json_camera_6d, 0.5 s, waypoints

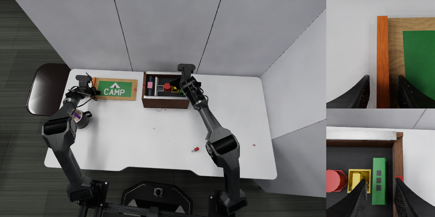R 104 -130 935, 1 -19 98, 100 3 -1, 30. L -416 -106 1081, -3 -20 98, 100 6 4, 31. Camera 996, 0 -38 -93
{"right": {"position": [0.104, -0.130, 0.935], "rotation": [0.030, -0.980, -0.195, 0.999, 0.032, -0.005], "gripper": 0.030}, "left": {"position": [-0.416, -0.106, 1.081], "rotation": [0.064, -0.978, -0.200, 0.997, 0.057, 0.042], "gripper": 0.031}}

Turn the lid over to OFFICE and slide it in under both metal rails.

{"right": {"position": [0.105, -0.130, 0.935], "rotation": [0.030, -0.981, -0.194, 0.999, 0.032, -0.006], "gripper": 0.031}, "left": {"position": [-0.416, -0.108, 1.079], "rotation": [0.063, -0.976, -0.207, 0.998, 0.056, 0.039], "gripper": 0.000}}
